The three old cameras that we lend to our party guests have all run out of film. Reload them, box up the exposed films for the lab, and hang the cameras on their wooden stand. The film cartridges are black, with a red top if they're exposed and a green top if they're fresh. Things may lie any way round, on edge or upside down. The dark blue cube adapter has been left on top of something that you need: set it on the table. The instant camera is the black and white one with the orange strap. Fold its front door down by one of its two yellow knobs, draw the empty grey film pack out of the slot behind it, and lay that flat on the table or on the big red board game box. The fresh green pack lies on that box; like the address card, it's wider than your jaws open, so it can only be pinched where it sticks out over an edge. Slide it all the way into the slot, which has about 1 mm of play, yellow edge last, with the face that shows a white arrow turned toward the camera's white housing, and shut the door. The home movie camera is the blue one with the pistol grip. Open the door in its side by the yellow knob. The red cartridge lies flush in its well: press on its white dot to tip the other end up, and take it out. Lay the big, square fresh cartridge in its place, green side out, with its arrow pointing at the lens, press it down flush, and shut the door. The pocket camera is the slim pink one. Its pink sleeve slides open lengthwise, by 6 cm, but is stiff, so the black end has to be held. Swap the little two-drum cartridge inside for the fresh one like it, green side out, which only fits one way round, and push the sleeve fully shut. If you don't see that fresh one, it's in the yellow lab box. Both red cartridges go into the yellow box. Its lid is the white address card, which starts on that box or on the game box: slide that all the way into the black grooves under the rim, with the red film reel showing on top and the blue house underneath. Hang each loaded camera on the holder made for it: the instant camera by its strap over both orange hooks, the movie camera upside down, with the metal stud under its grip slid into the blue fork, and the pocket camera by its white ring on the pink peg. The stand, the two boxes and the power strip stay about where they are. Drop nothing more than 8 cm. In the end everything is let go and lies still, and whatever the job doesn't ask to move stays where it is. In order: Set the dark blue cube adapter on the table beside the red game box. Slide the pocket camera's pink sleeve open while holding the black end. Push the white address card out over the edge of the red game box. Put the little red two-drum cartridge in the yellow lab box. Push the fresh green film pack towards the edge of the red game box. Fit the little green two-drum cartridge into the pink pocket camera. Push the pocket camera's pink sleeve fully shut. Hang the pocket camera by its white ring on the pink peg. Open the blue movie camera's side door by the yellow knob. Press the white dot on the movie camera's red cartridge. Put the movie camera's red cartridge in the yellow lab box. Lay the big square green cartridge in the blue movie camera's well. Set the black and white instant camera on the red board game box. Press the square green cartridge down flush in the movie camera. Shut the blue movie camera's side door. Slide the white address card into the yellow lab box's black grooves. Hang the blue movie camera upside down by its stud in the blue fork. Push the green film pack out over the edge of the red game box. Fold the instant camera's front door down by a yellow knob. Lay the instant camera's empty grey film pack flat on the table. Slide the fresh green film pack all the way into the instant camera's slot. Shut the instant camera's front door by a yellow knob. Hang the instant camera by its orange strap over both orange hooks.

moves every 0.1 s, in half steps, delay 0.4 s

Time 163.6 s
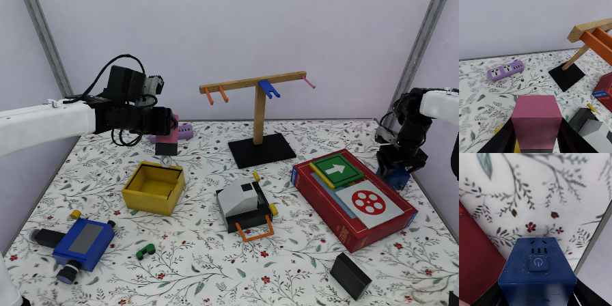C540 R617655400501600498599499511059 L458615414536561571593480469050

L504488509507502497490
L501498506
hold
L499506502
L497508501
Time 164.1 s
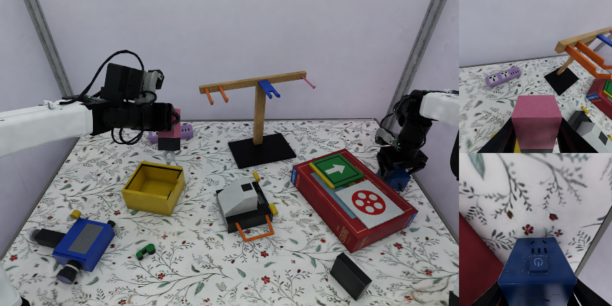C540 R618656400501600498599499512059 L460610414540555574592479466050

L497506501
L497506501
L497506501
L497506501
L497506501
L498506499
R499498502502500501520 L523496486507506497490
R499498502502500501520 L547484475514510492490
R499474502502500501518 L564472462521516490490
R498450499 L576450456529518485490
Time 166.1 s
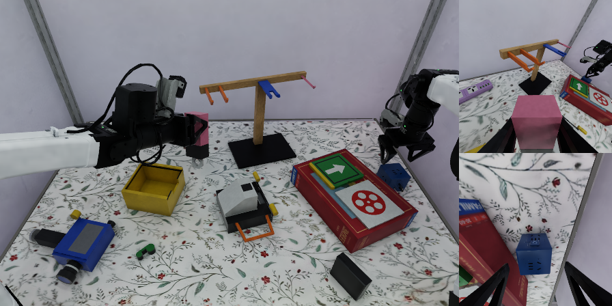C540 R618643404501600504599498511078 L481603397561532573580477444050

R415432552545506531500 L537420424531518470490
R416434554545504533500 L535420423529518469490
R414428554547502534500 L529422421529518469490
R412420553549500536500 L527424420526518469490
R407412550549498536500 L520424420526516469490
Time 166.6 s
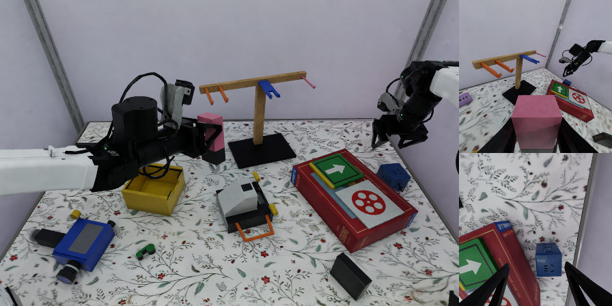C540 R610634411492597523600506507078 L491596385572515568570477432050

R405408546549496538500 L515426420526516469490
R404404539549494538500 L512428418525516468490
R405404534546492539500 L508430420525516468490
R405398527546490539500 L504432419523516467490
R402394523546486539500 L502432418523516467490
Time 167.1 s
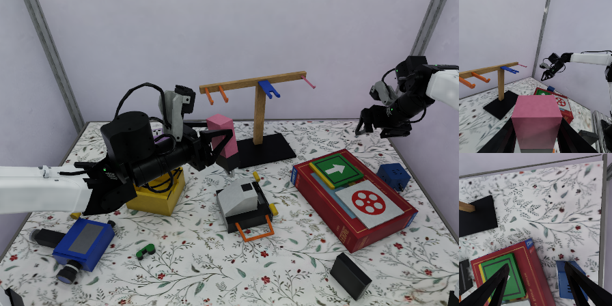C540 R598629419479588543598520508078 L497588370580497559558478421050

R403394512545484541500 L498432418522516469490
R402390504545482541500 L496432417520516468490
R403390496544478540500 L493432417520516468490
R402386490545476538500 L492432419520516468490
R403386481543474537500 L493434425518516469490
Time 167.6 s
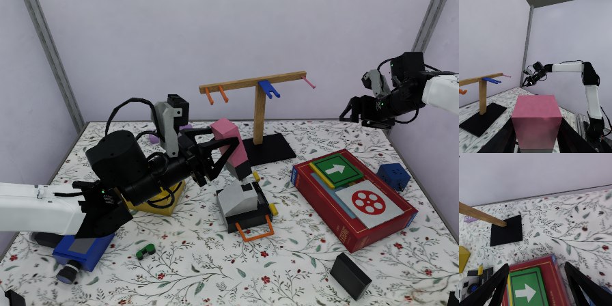C540 R585620424463572558593534516078 L500581355585480549545480413050

R404388472543472537500 L496436429517516470490
R406388462541470536500 L510434443514514474490
R409388454541470536500 L524434454512512477490
R412390444540468535500 L524448473509506482490
R414390438538466534500 L519460488506504487490
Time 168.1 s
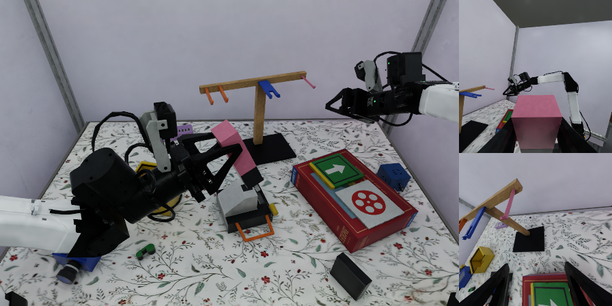C540 R571609423445551566582546533078 L501571340585461535530482406050

R418394431537464531500 L508478498503500492490
R421398426536464530500 L505484503
R425406417535462527500 L506486502
R428410412533462526500 L506486502
R433416408533462523500 L505488503
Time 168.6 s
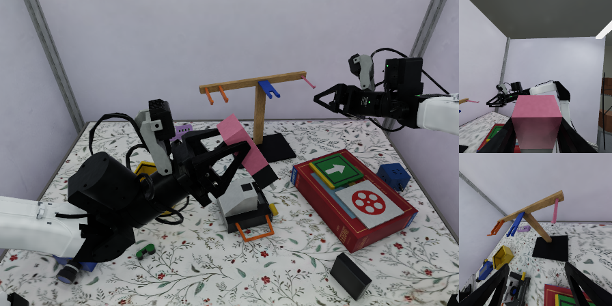C540 R559600417431532565570552549078 L504564334583452528524484404050

R437420405533462523500 L504492500
R442426401532462520500 L503496499
R445430396530462519500
R448434391530462517500
R451436386530462517500
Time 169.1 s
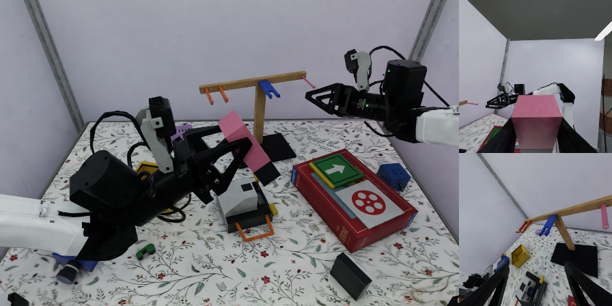C540 R549591406418514555553552567078 L505563334582451528523485404050

R453442383528462515500
R456448382527462513500
R461456383526462512500
R464460385526464512500
R469466385524464511500
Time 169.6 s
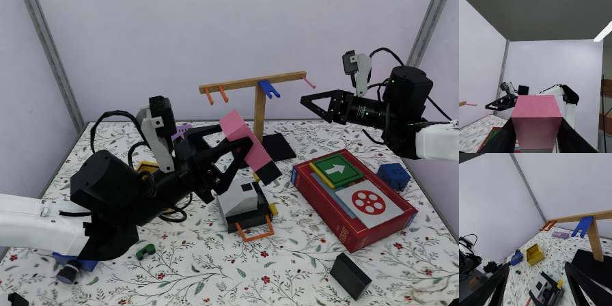C540 R540584390408499538534546582078 L505562334582450527523485404050

R471470385525466509500
R473474386523466508500
R476476385523468508500
R479480387522468507500
R481484388520468506500
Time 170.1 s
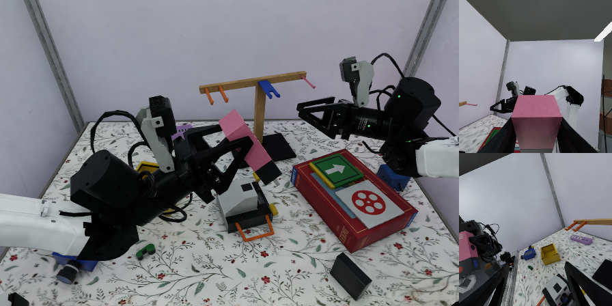C540 R534580374402490520515537592078 L505562334582450528523485404050

R481488391520470506500
R480490393520470506500
R486492418514478504500
R488492426512480503500
R488494433510482504500
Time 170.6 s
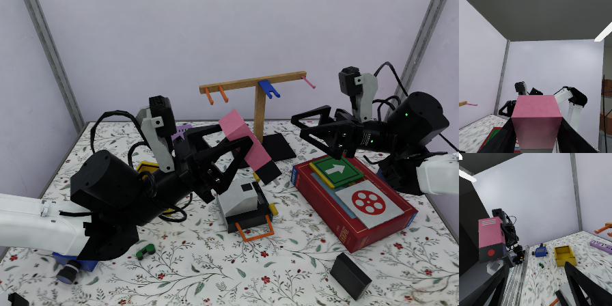C540 R530579359401486504500527596078 L505562334582450528523485404050

R486498432510482504500
R482498439508484503500
R483498449506488502500
R485496457506490502500
R486498463504492500500
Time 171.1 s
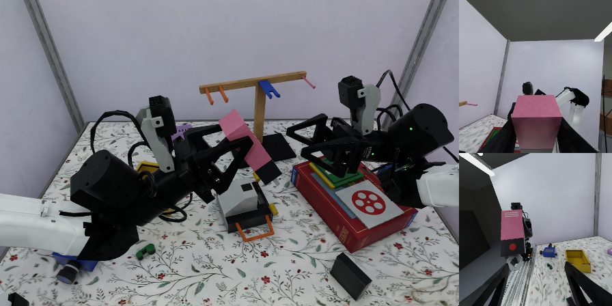C540 R527578347402485491488520597078 L505562334582450528523485404050

R486502470502494501500
R487502473
R487502473500496500500
R491502477
R494502484
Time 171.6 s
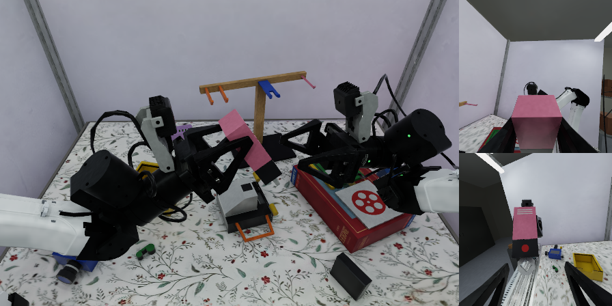C540 R523578340403484483481515597078 L505562334582450528523485404050

R496500488
R496500491
R496500491
R498500492
R500500493
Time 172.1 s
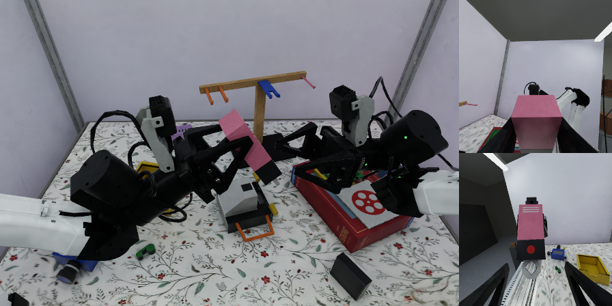C540 R522578338403485481479514597078 L505562334582450528523485404050

hold
hold
hold
hold
hold
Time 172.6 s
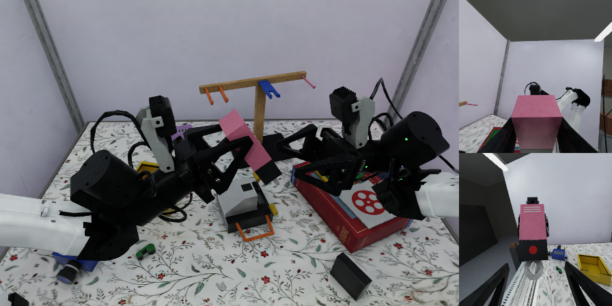C540 R522578336403484481479515597078 L505562334582450528523485404050

R485498493500498500500
R471496489500496500500
R463494488
R464490494501498498500
R467486503
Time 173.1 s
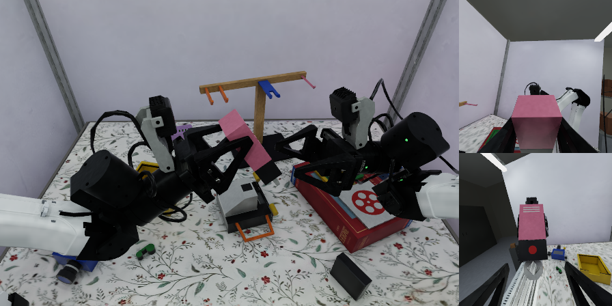C540 R521578336403484482480515597078 L505562334582450528523485404050

R476482508
R479482508503500502500
R480484506
R478482505
R476480504
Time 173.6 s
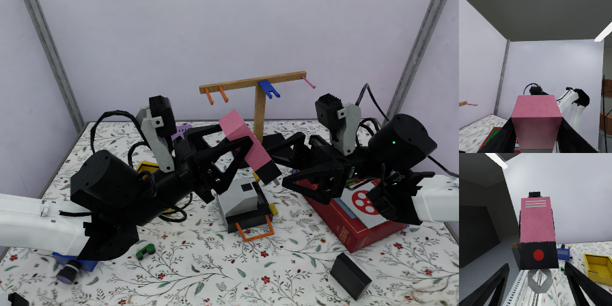C540 R516579333403485479477517596078 L505562334582450528523485404050

R476478504503498502500
R482480505
R487482509
R492484509
R493482507
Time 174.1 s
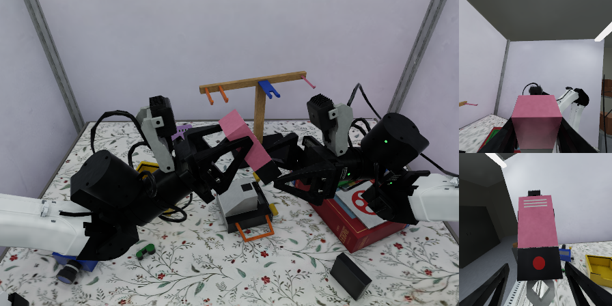C540 R513579332403486479477518596078 L505562334582450528523485404050

R493482507
R493480507505500503500
R494484506505500503500
R498492503
hold
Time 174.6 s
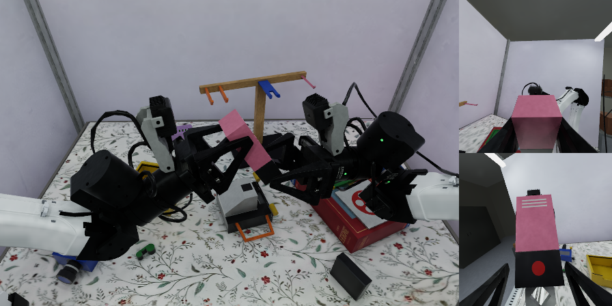C540 R512579332403486479477519595078 L505562334582450528523485404050

hold
hold
hold
hold
R501498498500500500460
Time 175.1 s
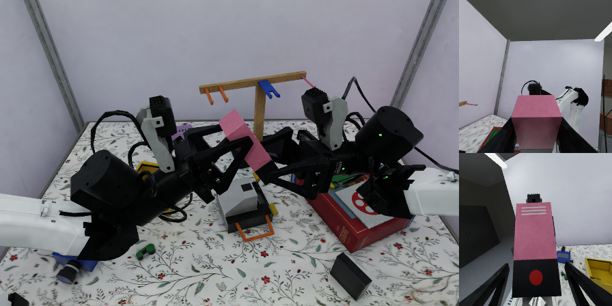C540 R511577333403485479476517596078 L505562334582450528523485404050

R501498498500500500460
R501498498500500500470
R500498500500500500486
R500498500500500500486
R500498500500500500486
hold
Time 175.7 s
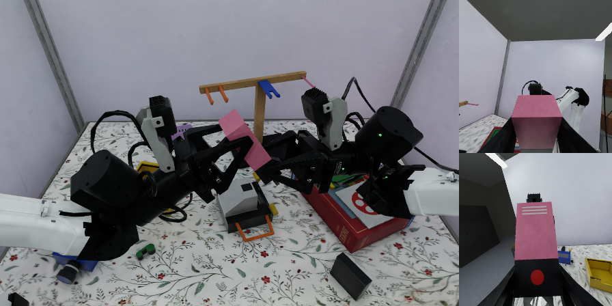C540 R511577333403485479476517596050 L505562334582450529524485404050

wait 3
L493488500
L486478500
L479468499
L474460500
R503504499 L471454498
R503508499 L465448499
R503508499 L462444500
R503508499 L462444500
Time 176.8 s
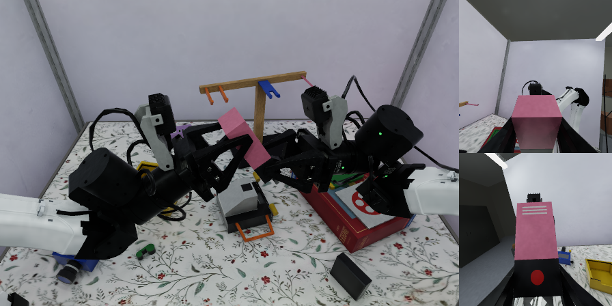C540 R510576333404485478476516596050 L504561334583452529524485404050

R503508499 L462444500
R503508499 L462444500
R503510499 L467454500
R503510499 L473464502
R503510499 L478474500
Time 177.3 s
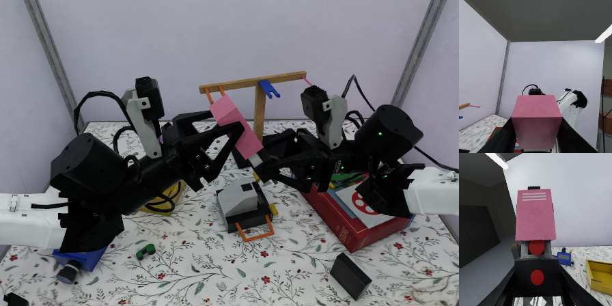C540 R510575332404485478476516596050 L501556334583452529524485404050

R503510499 L480478502
R503508499 L480478502502500494490
R502506501 L480476502502500494490
R500504500 L481478500502500494490
L484480499
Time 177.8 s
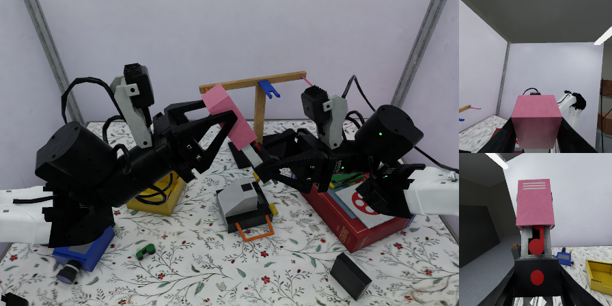C540 R510575332404485478476516596050 L499552334583453528524485404050

L489484498
L494488498
L497490498
L497490498
L497490498
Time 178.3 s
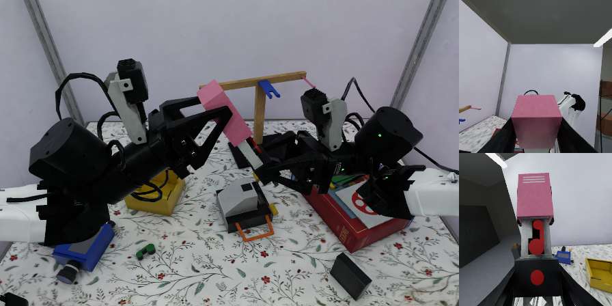C540 R510577332403486479476517596050 L498551334583452528523484404050

L497490498
L497490498
L497492498
L497492498
L497492498
L497492498
L497492498
L498496499
L502500501
L502500501502500497529
L502500501502500497529
L503504502501500498524
R499494502 L518538509494500513500
R499492502 L531562515491500522500
R499492502 L534568517488500526500
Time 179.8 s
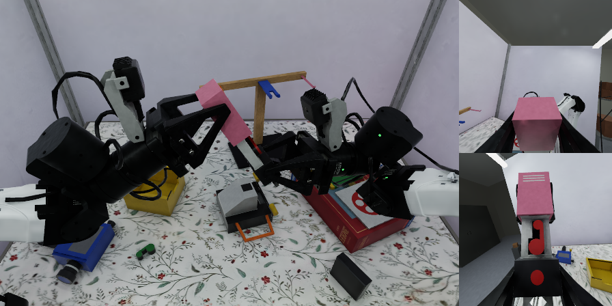C540 R511577332404486478475517595050 L496547333581448527523485404065

R499492502 L519576512488500526500
R499492502 L503582507488500523500
R501494503 L488580500490500520500
R501492503 L475558494494500513500
R501494503 L473538490495500508500
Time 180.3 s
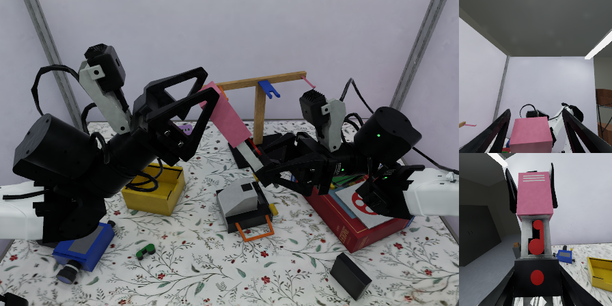C540 R511577332404486477475517595050 L494543332577442525522487403077

R499494502 L484530495496500507500
R499494502 L490532496496500507500
R500496500 L494536498495500508500
R500496500 L491540499495500508500
L488532497496500507500
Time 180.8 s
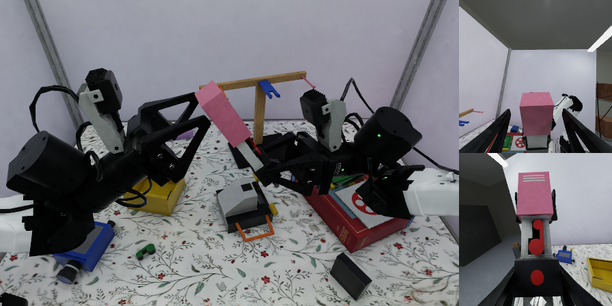C540 R511577332404486477475517595050 L490551332580447527523486404077

L486528496497500505500
L489528495497502505500
L494528498496502507500
L499524502496502507500
L502522501496502507500
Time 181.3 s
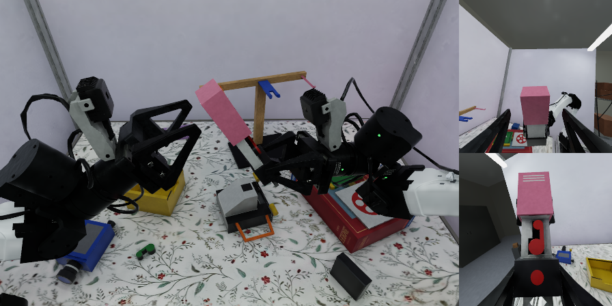C540 R510577333403486478476517596050 L487553331580447527523486404077

L504524500494502506500
L506524502494500506500
L506524502494500506500
L506520502494500506500
L504514500
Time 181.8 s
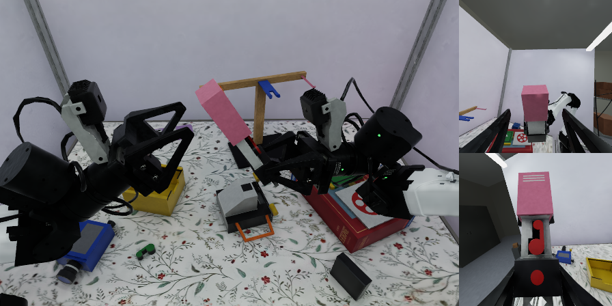C540 R510577333403486478476517596050 L485554330581447527523487404077

L503510499
L502508501
L503506502
L503504502
hold
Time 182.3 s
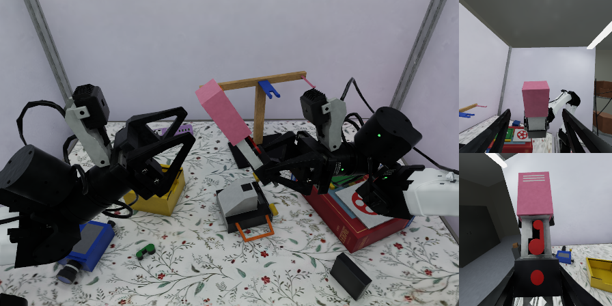C540 R510577333403486478476517596050 L486556330582449527523486404077

hold
hold
hold
hold
hold
